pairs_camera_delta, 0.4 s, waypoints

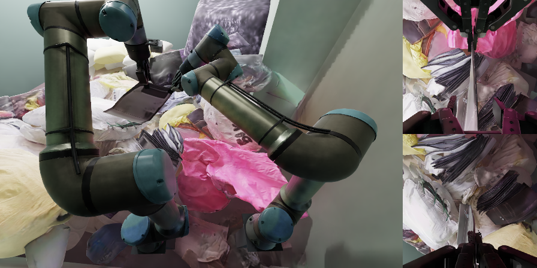R -142 -201 705, -67 47 57, 10 83 -55, 4. L -231 -222 651, -5 56 83, 10 83 -56, 52. Camera 1016, -3 -63 -77

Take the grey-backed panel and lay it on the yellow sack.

R: position x=+1 y=-6 z=-10 rotation rx=+0.2 ry=+0.0 rz=+0.1 grip=-4 | L: position x=+0 y=+0 z=+0 rotation rx=+0.1 ry=+0.0 rz=+0.0 grip=-4
